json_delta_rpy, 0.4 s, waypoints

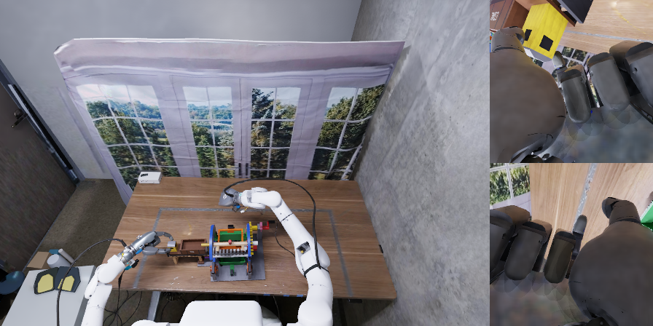R 636 38 212, 46 -19 -87, -54 -83 -11, 27, tips -72 -143 226, -69 -178 227, -35 -148 128, -15 -150 123, 1 -156 117. L 448 322 167, 1 -77 -63, 100 2 -1, 42, tips -61 145 221, -60 196 222, -27 155 120, -5 155 118, 13 161 109. Camera -129 -55 1312, 70 1 -71, 1 -100 -1

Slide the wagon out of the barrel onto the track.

{"right": {"rotation": {"roll": -0.1, "pitch": 0.0, "yaw": -0.1}, "grip": 0.29, "thumb": {"thumb_x": 0.0, "thumb_y": -0.1, "thumb_z": 0.0}, "index": {"index_x": 0.2, "index_y": 0.4, "index_z": -0.1}, "middle": {"middle_x": -0.1, "middle_y": -0.1, "middle_z": -0.1}}, "left": {"position": {"x": -0.3, "y": 9.4, "z": 7.9}, "grip": 0.48, "middle": {"middle_x": 0.0, "middle_y": -0.1, "middle_z": 0.1}, "little": {"little_x": -0.1, "little_y": 0.2, "little_z": -0.2}}}
